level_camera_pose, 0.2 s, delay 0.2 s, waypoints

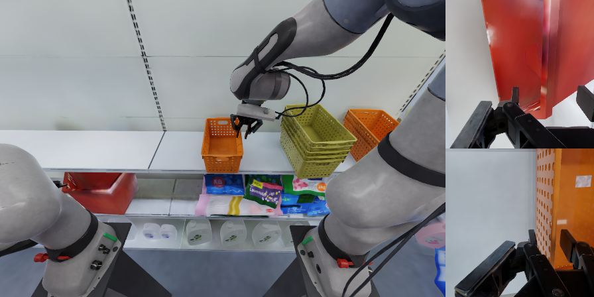R 81 513 626, -18 98 -5, -98 -18 4, 34. L -733 728 476, 2 66 75, 0 75 -66, 68. Camera 638, 0 69 73, 100 1 0
R520628406482598495402482504034 L317682369502566575500575434068

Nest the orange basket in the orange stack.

R519630407483598495402483502034 L317682369502567575500575433068
